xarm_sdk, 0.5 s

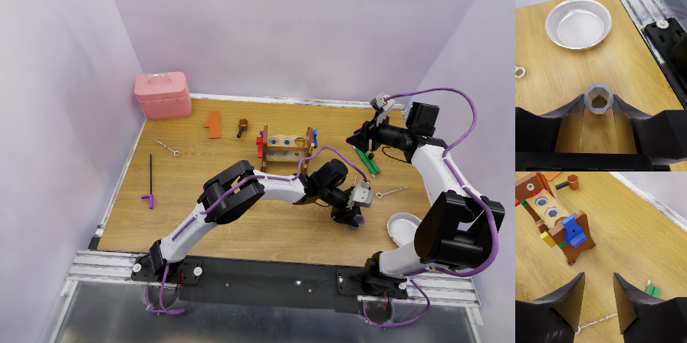R 398 -243 204, 61 70 -37, 75 -66 0, 39. L 182 -273 60, -32 -88 -34, -94 35 0, 36. Camera -171 36 843, 54 2 -84, 6 -100 2
right.set_servo_cartesian([397.5, -243.1, 204.4, -179.8, -68.3, 48.7])
right.set_gripper_position(384)
left.set_servo_cartesian([181.6, -272.7, 59.6, -179.4, -69.9, -110.9])
left.set_gripper_position(357)

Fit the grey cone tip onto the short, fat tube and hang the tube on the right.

right.set_servo_cartesian([394.5, -202.7, 214.9, -176.3, -62.4, 47.1])
right.set_gripper_position(308)
left.set_servo_cartesian([178.9, -265.7, 90.9, -179.2, -69.8, -109.7])
left.set_gripper_position(0)
